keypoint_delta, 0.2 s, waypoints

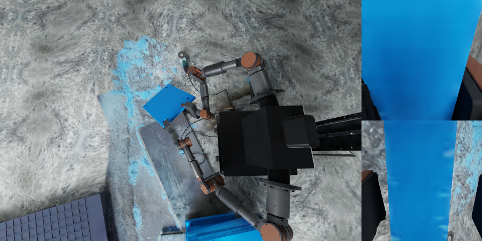R 33 1194 365, -62 65 44, -46 -76 46, 47. L -99 1204 243, -31 63 71, -45 -75 48, 26. Camera 1497, 0 98 21, 100 0 0

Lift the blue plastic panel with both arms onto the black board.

R502503505495498497496497497 L498498500513517489490478515
